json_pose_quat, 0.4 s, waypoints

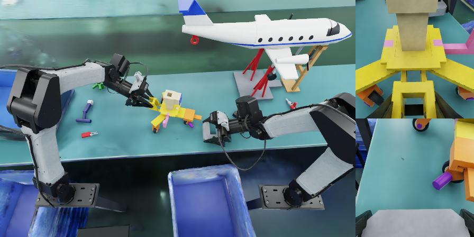R 239 -112 38, 3 88 -47, 100 0 7, 82. L 345 114 91, -21 -84 -50, -97 25 0, 32. Camera -85 -3 714, 49 1 -87, 1 -100 -1
{"right": {"position": [0.239, -0.112, 0.038], "rotation": [0.342, -0.595, -0.619, -0.382], "gripper": 0.082}, "left": {"position": [0.345, 0.114, 0.091], "rotation": [0.394, 0.531, -0.684, 0.308], "gripper": 0.032}}

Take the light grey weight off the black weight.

{"right": {"position": [0.232, -0.119, 0.018], "rotation": [0.343, -0.612, -0.614, -0.361], "gripper": 0.070}, "left": {"gripper": 0.020}}
